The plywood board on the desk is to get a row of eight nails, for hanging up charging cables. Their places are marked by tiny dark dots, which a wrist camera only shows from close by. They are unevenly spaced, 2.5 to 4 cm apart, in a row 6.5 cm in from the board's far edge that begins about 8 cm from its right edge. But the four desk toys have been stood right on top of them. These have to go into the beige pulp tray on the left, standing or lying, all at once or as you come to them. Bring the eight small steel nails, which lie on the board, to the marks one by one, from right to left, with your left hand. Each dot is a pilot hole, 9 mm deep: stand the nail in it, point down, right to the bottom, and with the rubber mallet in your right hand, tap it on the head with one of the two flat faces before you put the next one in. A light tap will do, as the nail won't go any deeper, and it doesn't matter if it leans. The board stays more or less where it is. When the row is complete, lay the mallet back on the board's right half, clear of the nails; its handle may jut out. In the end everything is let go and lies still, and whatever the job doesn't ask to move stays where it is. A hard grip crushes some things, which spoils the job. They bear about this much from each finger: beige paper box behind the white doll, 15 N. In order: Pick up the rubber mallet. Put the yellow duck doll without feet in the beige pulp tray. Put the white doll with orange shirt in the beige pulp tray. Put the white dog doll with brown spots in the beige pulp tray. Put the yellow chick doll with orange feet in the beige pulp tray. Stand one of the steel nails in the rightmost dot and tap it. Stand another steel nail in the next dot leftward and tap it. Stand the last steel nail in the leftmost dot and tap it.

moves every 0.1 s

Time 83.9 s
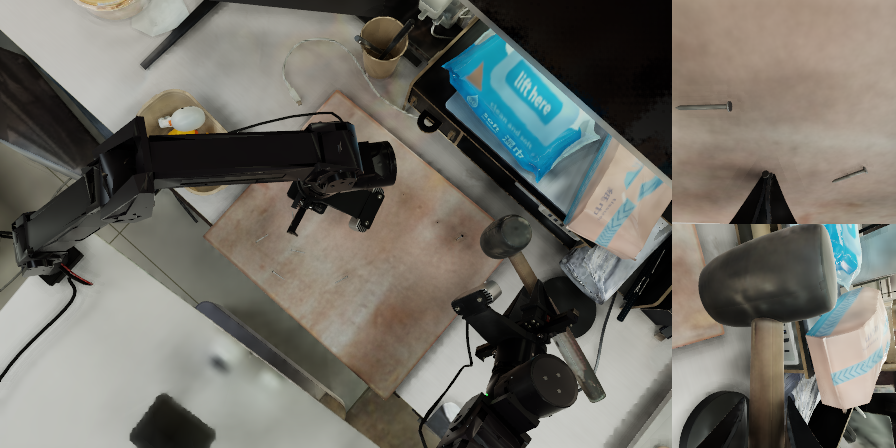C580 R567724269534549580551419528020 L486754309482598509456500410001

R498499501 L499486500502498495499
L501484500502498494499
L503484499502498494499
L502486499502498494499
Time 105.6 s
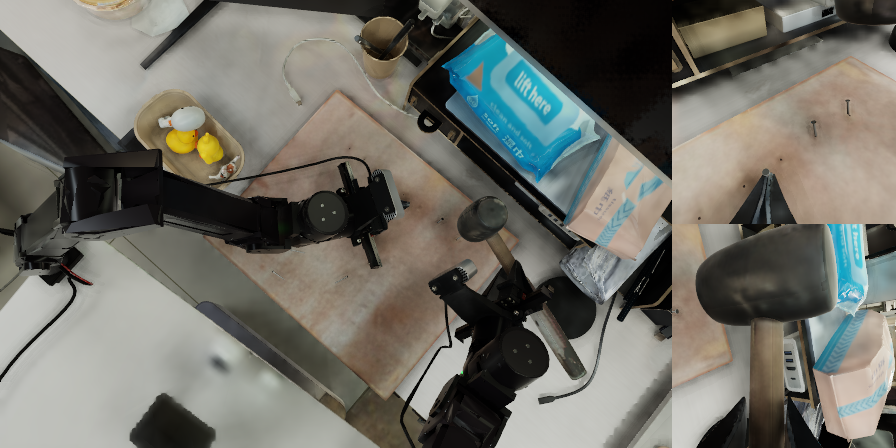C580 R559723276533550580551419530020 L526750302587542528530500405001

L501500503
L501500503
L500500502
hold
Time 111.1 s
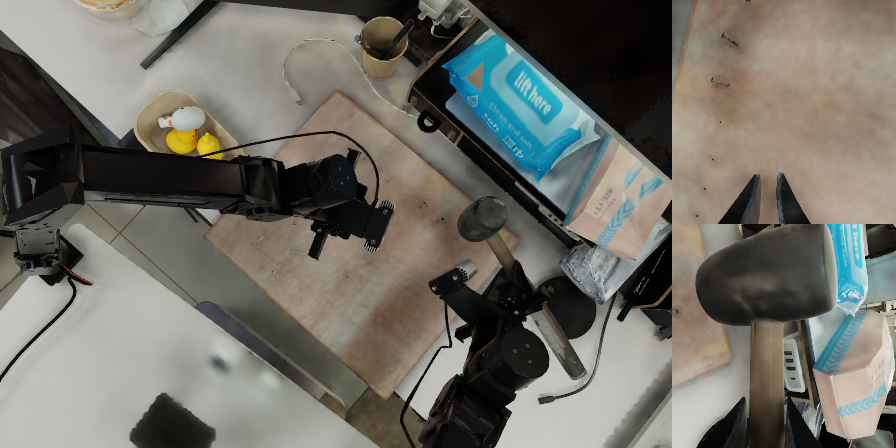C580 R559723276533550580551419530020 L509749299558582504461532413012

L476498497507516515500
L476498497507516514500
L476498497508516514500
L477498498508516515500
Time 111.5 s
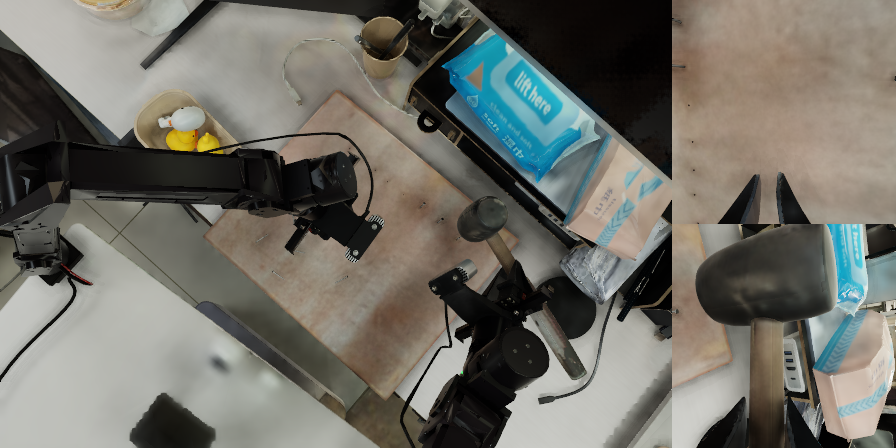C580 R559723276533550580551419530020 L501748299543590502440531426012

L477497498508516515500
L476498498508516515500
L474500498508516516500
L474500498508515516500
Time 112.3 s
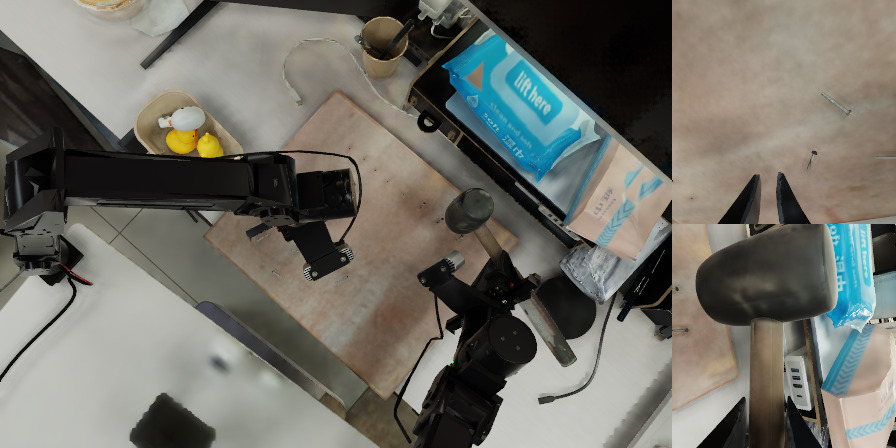C580 R554726281530551581549419533020 L487746298512599511410516459012

R483514521501496500490 L481504499506512512500
R488511516501498500490 L485503500504509510500
R492510512501499500490 L488502500503507508500
R494510509501499500490 L490504499502506508500
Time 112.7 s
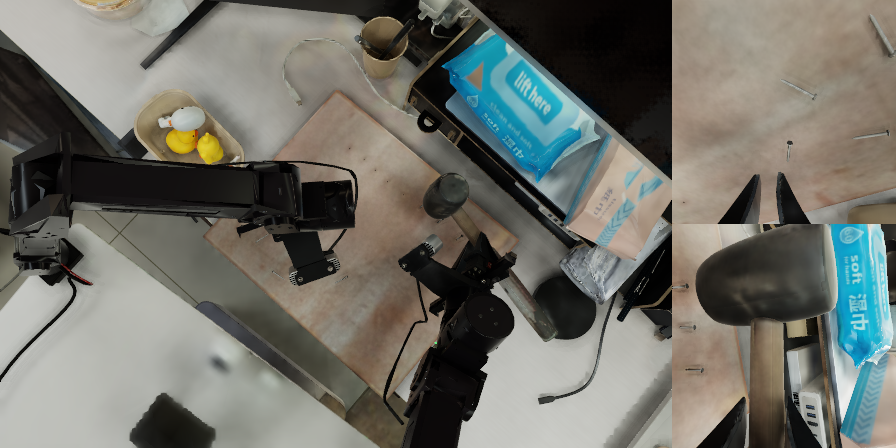C580 R549730287526550583548419534020 L483747298504599516405509470012

R496510506 L491505499502505507500
R497510504500500500490 L492505499502504506500
R497509503 L492504499501504506500
R498508503500500500490 L492505499501504506500
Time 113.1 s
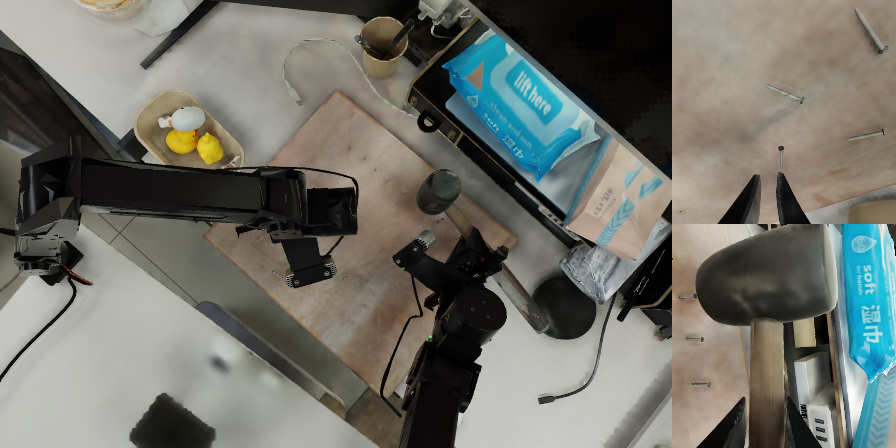C580 R547733289524550583547419535020 L482749298500598518404505474012

R498507503 L493504500501503505500
R497508502500499500490 L493503499501503505500
R497507502 L493503499501503505500
R499505501 L494502499500502504500
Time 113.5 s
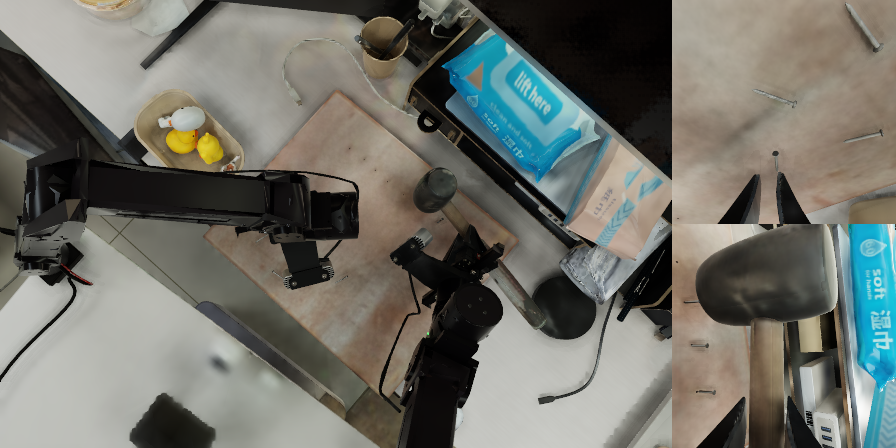C580 R547735290523550583547419536020 L482750298498598520403503477012

R499503500 L494501499500501503500
R499502499 L494500500
R500502499 L495500500
R499502499 L495500499
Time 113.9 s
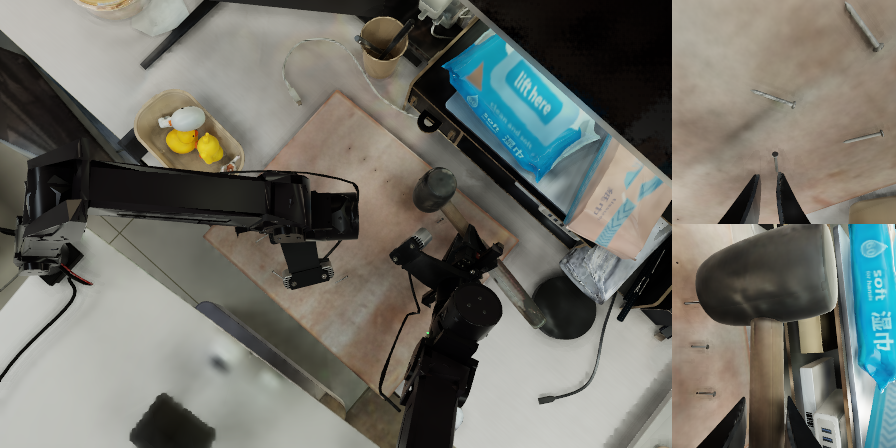C580 R546735290523550583547419535020 L482750298498598520403503477012

R499502499 L495500499
R500502499 L496500499
L497500500
hold
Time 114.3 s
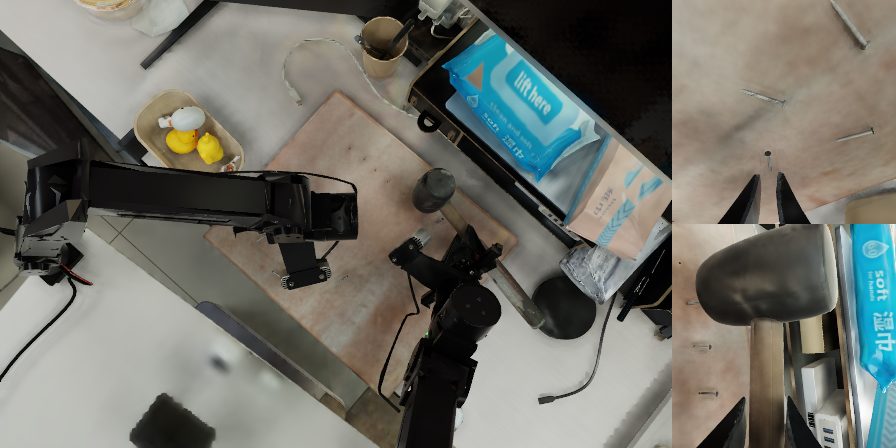C580 R546736290523550583547419536020 L481750298496598520403501477012

hold
hold
R499516499499502499490 L500504500500502500500
R497530498498504497490 L500509500499503500500
R497526497498504498490 L501508500
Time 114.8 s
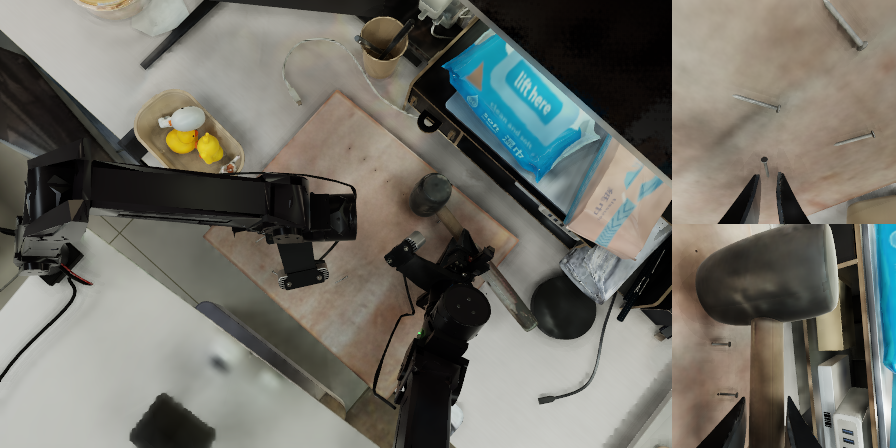C580 R546742290527550582546418535021 L480752298496598520402500480012

R500508499 L502509500
R499507498 L501512500
R501492498 L500509500
R502477498 L501504500
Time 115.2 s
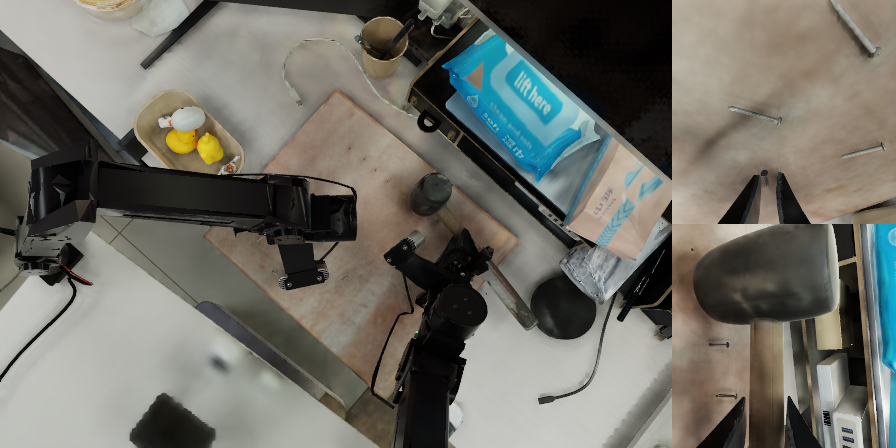C580 R546740290527550582546418535020 L480754298496598520402500480012

R509471489498504500490 L501504501500500500488
R515471481500506500490 L501504501500500500488
R514483480499506500490 L501504500
R511482483498507501490 L501504500
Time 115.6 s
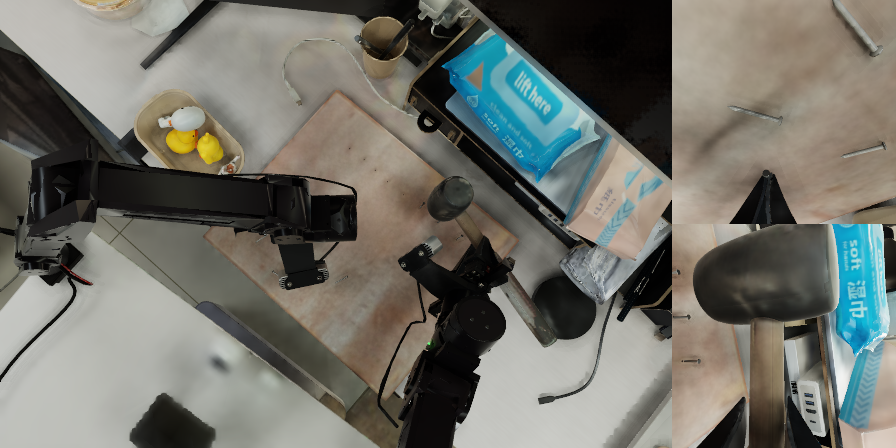C580 R551730284533549580548418531020 L480754298496598520402500481001

R507479486498506501490 L501504500
R508476487499506501490 L501503500
R507484492500505500490 L501503500
R503495496499503501490 L501504500
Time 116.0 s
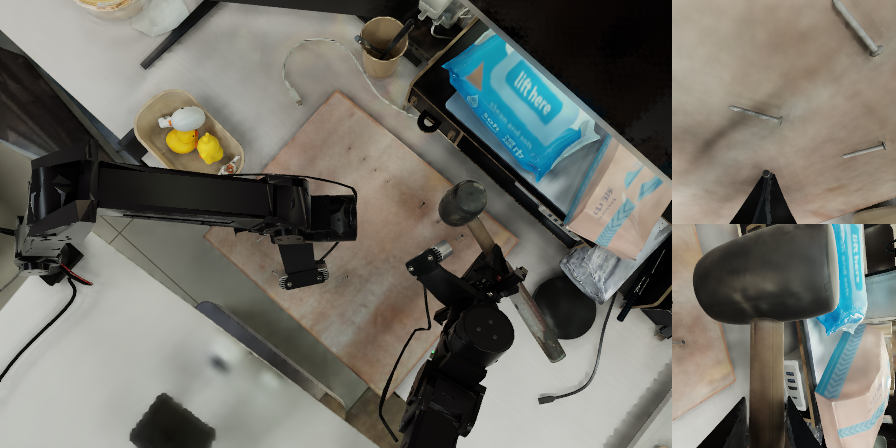C580 R553723281537549579549418529020 L480754298496598520402500481001

R501501498 L501503500
L501498500
R501497500 L501492500
R501497500 L500488500500498498499
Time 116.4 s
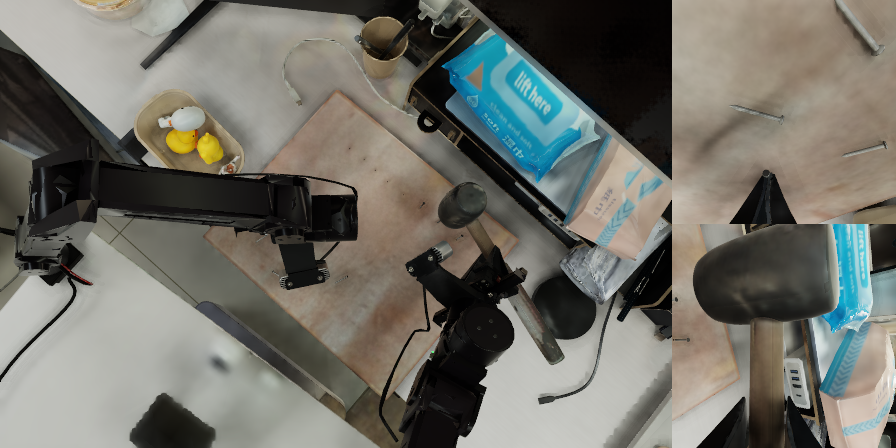C580 R553724281537551578550419530020 L481754298496598520402500480001

R501498500 L500485500500496496499
L499485499500496495499
L500486499500496496499
L500487499500496496499
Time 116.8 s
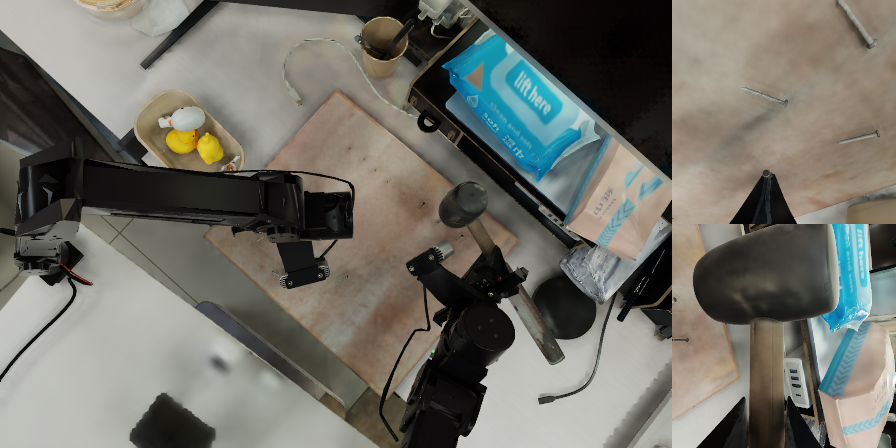C580 R553724281537551577550419529020 L481751298499598521403504476001

L500486499499496496499
L500486499499496495499
L500490499500497497499
L500493500
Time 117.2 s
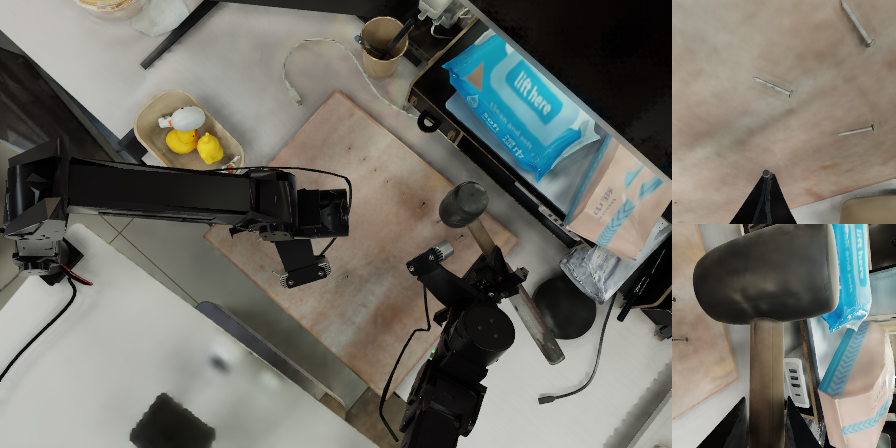C580 R553724281537551577550419529020 L481748298502598520404508473001

L500494500
L500494499
L500494499
L500494499
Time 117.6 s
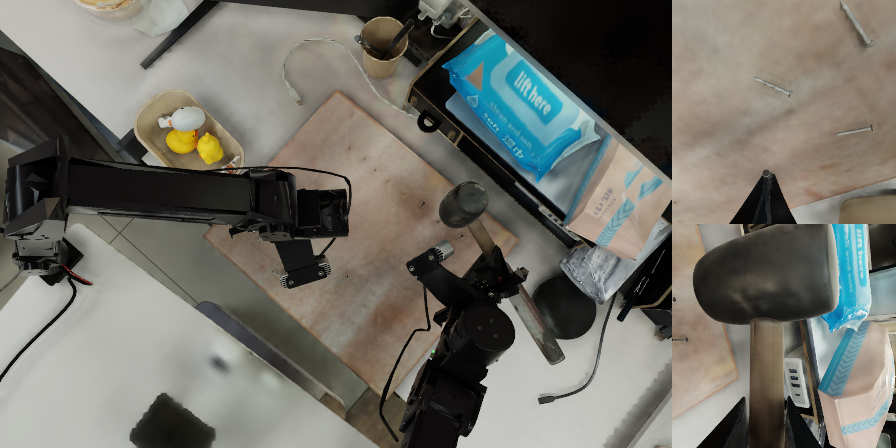C580 R553724281537551577550419529020 L480748298502598520404508472001

L500495499
L501497500
hold
hold
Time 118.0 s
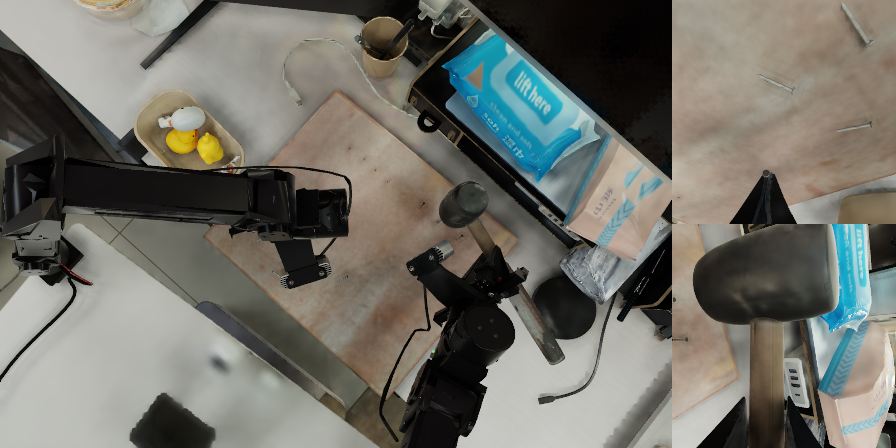C580 R553724281537551577550419529020 L481747298503598520404509472001

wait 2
L504496502497495495499
L509492503494491491499
L514494504492487487499
L515498505491486486499
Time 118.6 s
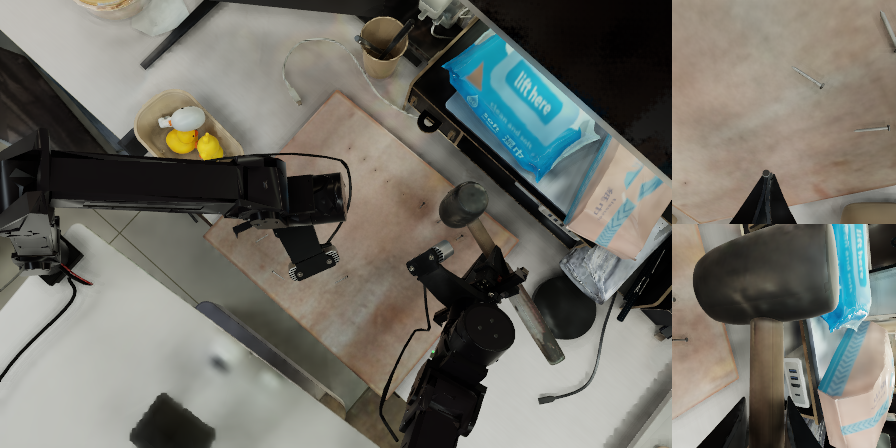C580 R553724281537551577550419529020 L483744299510598516409516462001

L516501504491486486499
L518501504491486485499
L519501504491486485499
L520500504491485485499
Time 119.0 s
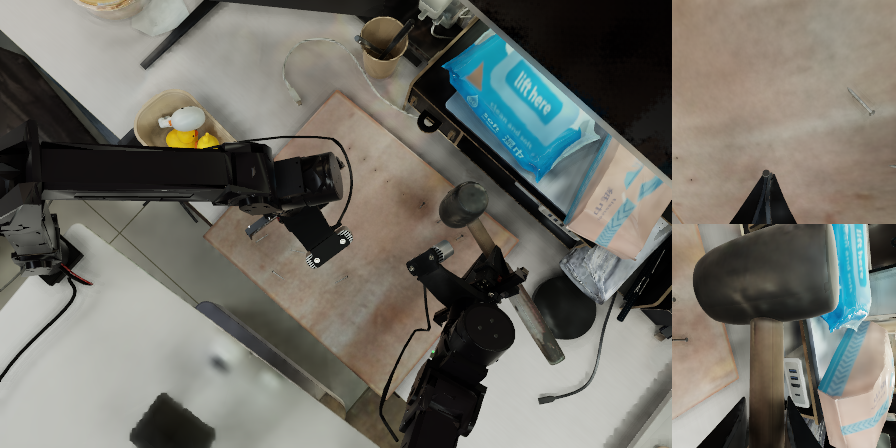C580 R553724281537551577550419529020 L489745301527596508423526442001

L520499505491485484499
L519499505490485484499
L520499505490486484499
L521498505491486484499
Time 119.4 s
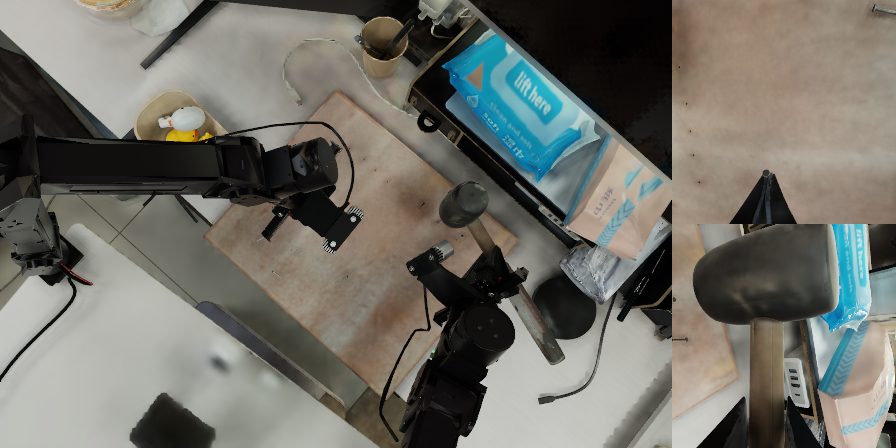C580 R553724281537551577550419529020 L494746303542591505440532426001

L521498505491486484499
L520497506491485484499
L520497506491485483499
L521496506491486483499
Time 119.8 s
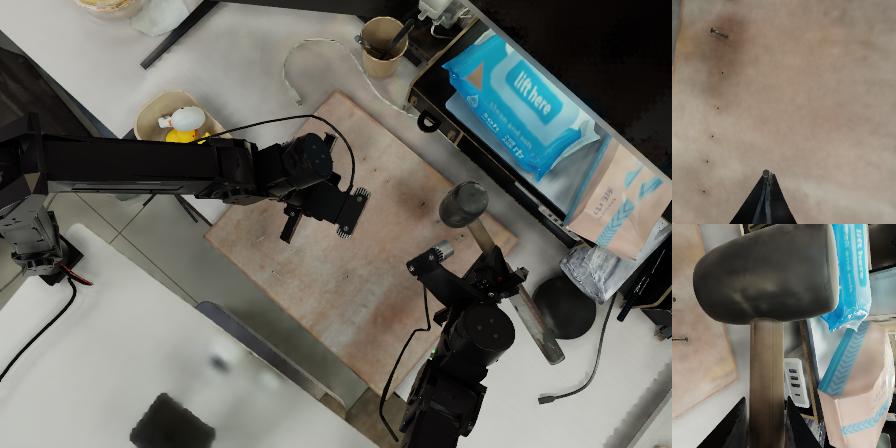C580 R553724281537551577550419529020 L500747305557582505461532414001

L521496507491486483499
L521496507491486483499
L520498506490485484499
L520498506490485484499
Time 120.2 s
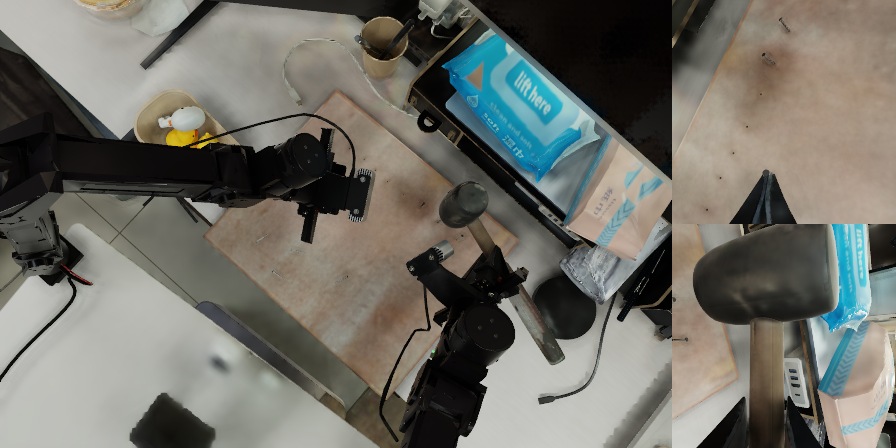C580 R553724281537551577550419529020 L506746307569572508481528406001

L520498507491485484499
L519499507492485484499
L518499506492485483499
L518499505492485483499
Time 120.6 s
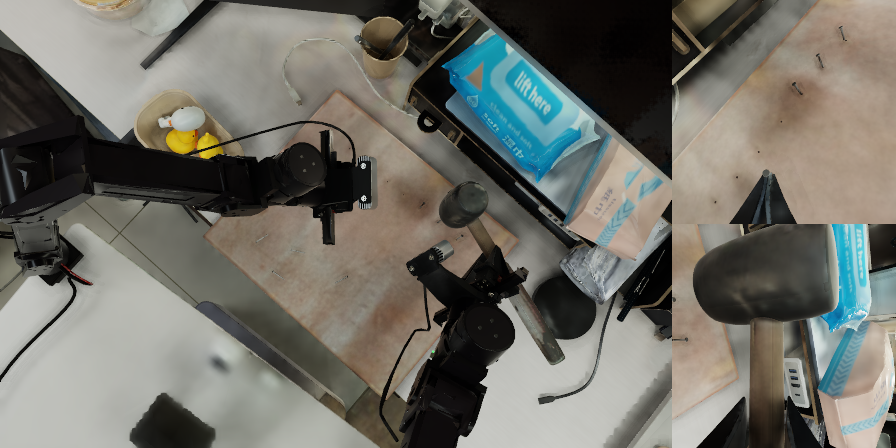C580 R553724281537551577550419529020 L512747308580558515505517402001

L513498504495490488499
L511498503495490489499
L510500502495490489499
L508501501495491490499
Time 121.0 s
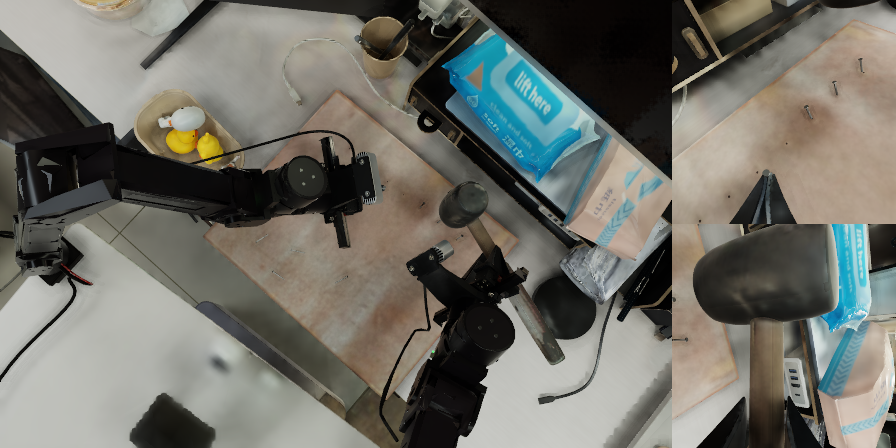C580 R553724281537551577550419529020 L516748308584550521519509402001

L507500501496492491499
L507500501496492491499
L506502499497492491499
L506503499497492492499
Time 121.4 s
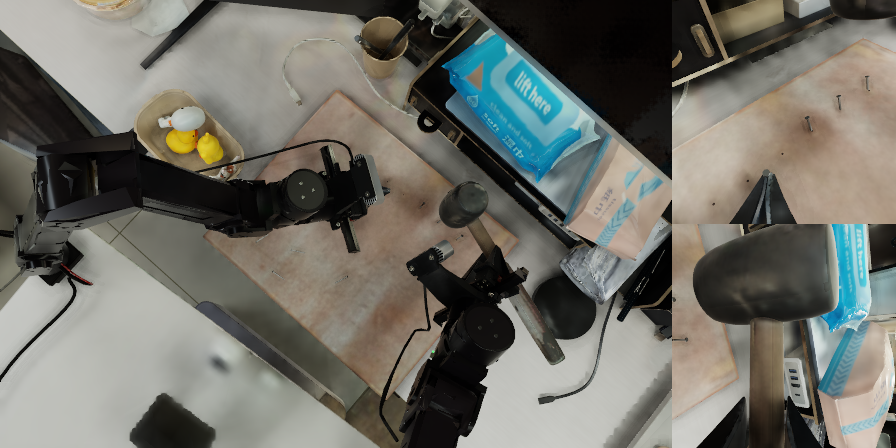C580 R553724281537551577550419529020 L518750308586544526528502404001

L504500501498495494499
L502497502499497496499
L501496503500498497499
L501497503
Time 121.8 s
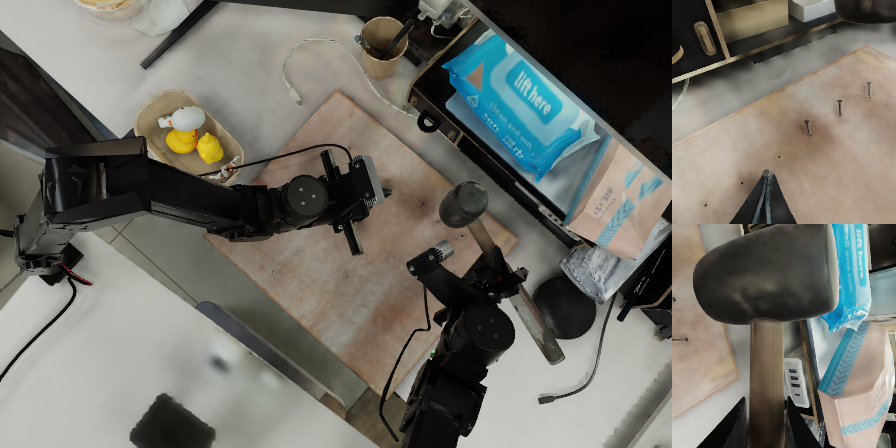C580 R553724281537551577550419529020 L519750307586542527531499405001

L501498502
L501498502
L501499502
L500500501
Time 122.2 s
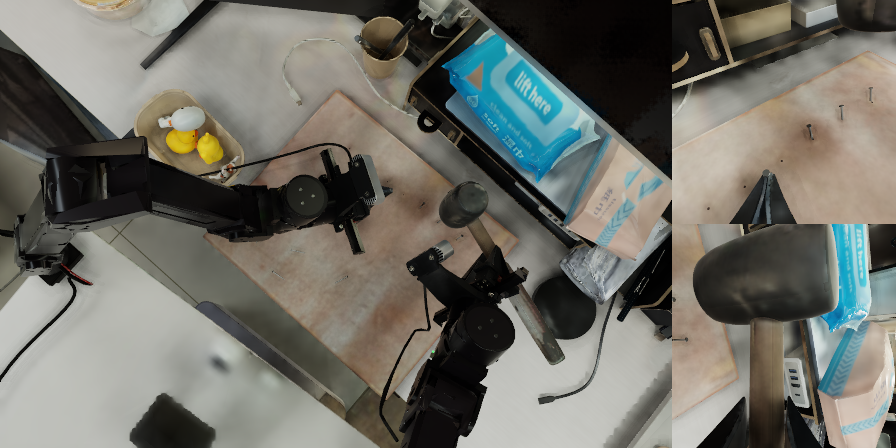C580 R553724281537551577550419529020 L519750308587541528531499405001

hold
hold
L506500500
L510500500
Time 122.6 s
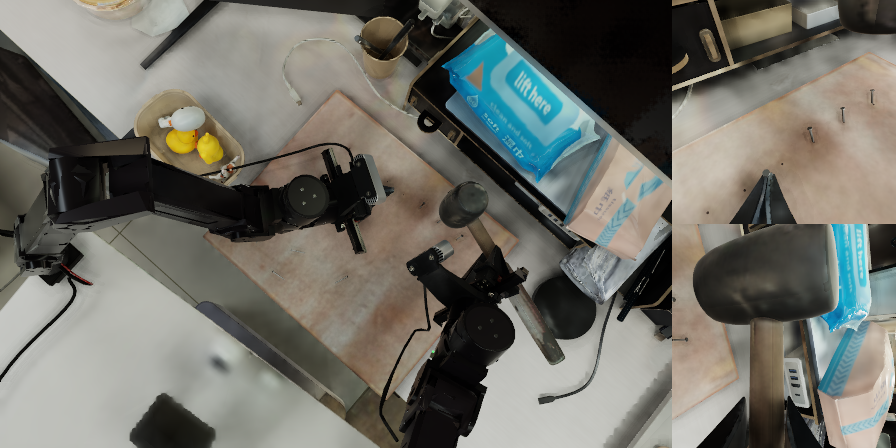C580 R553724281537551577550419529020 L520750308587540529532499405001

L511500499
L509501498
L508501498
L505501499
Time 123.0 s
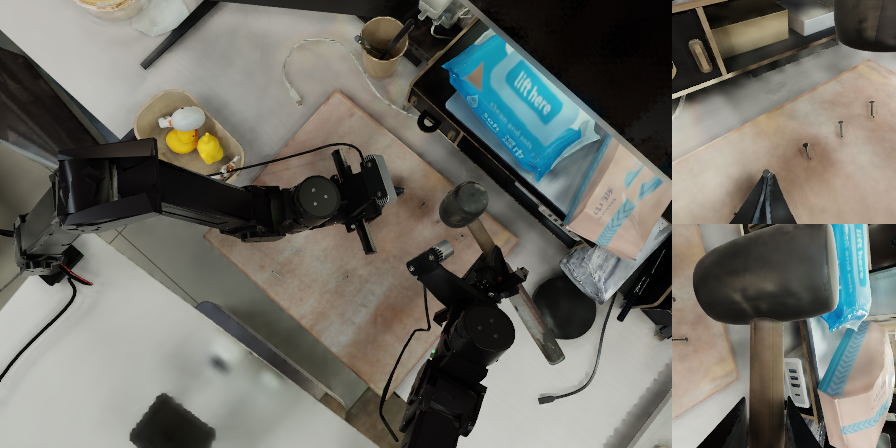C580 R553724281537551577550419529020 L523749308587540529532499405001

L504501499
L505501499
L504502499
L502504499
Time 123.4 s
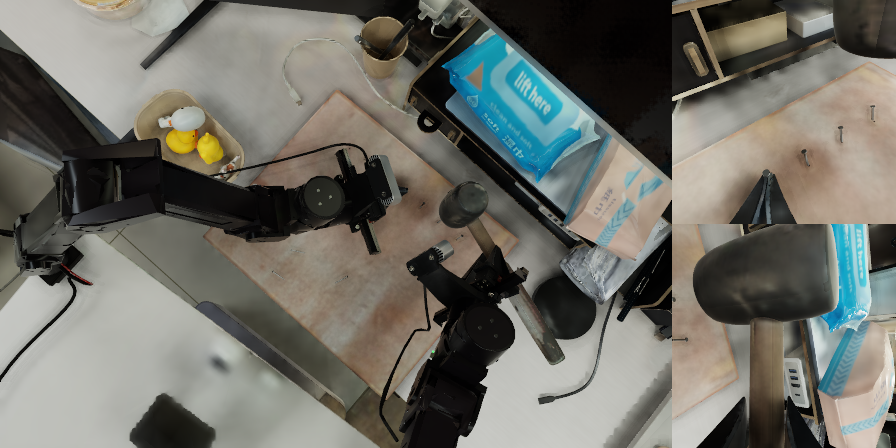C580 R553724281537551577550419529020 L525750308587540529532500405001

L500504499
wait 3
L501499499
hold
L502499500
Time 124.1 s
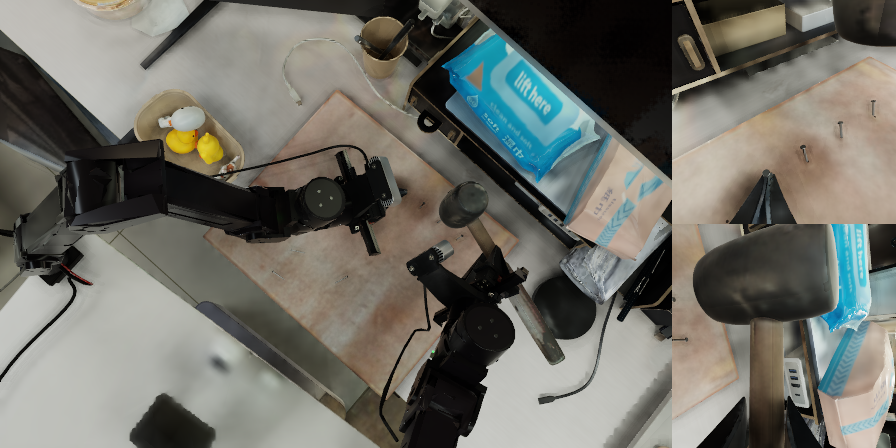C580 R553724281537551577550419529020 L525751308587541529532500405001

L502499500
L501503499
L500507499
L500508500
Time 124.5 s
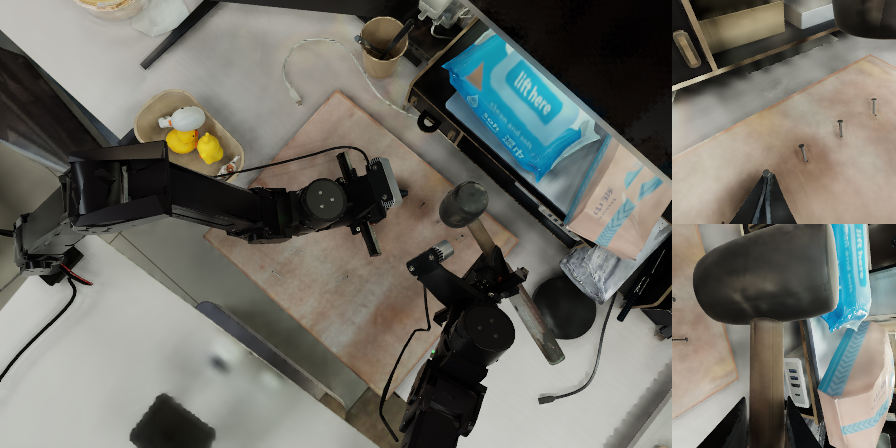C580 R553724281537551577550419529020 L525752307587541529532500405001

L500504500
hold
hold
hold
L500502500
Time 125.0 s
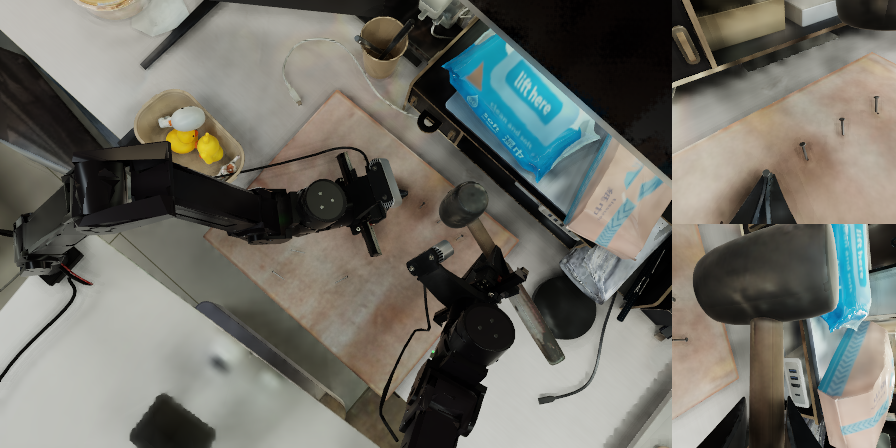C580 R553724281537551577550419529020 L525753307587540529532500405001

L500503500
L500503500500501500514
L500501499500501500512
L500500500500501500508
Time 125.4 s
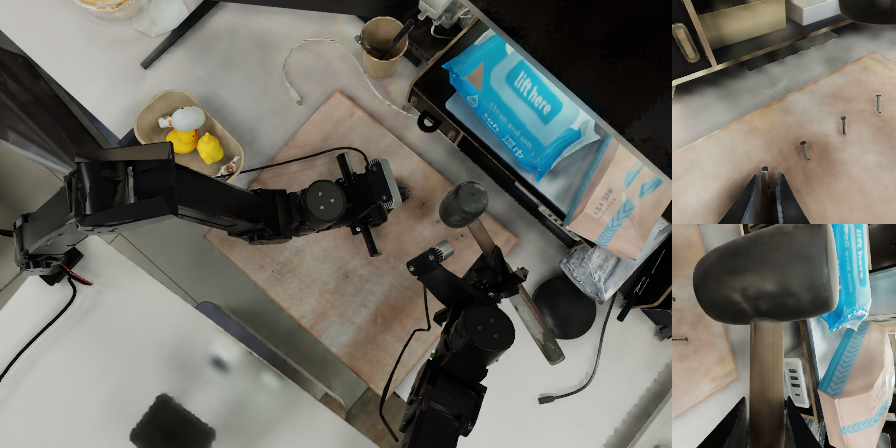C580 R553724281537551577550419529020 L525753308587540529532500405011

L499501500
R491505512500496500490 L489495496
R482509523500492500490 L479488493
R485507519500493500490 L485488494
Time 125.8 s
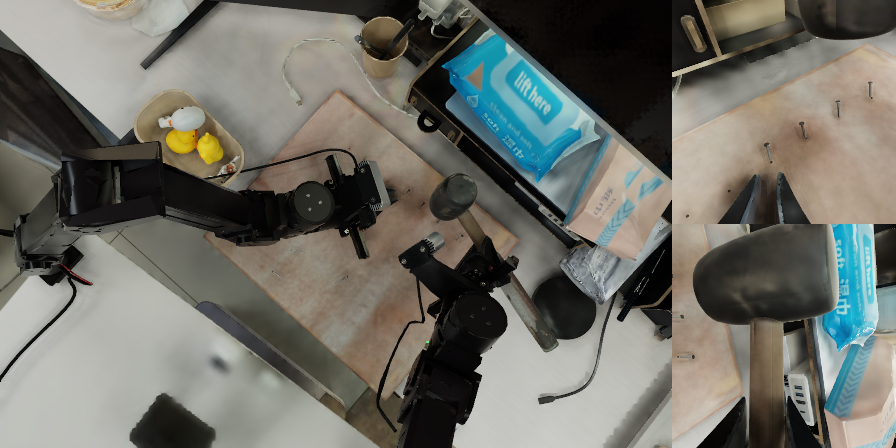C580 R549726285533552579549419532020 L520752306587541528531500405012

R487508517501493500490 L485488493
R489510519501494499490 L479491493
R486512520501493499490 L478489493
R487509517501493499490 L483489495
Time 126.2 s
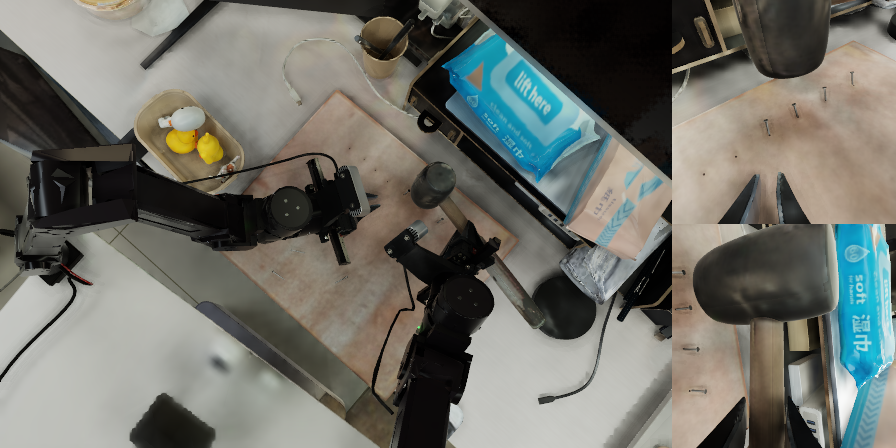C580 R544730291527552581547419536020 L513749303587541528530500405012

R492507513501494499490 L487490496
R494507510501496499490 L490491497
R494508507500496500490 L492491498
R495507506500496500490 L493493499
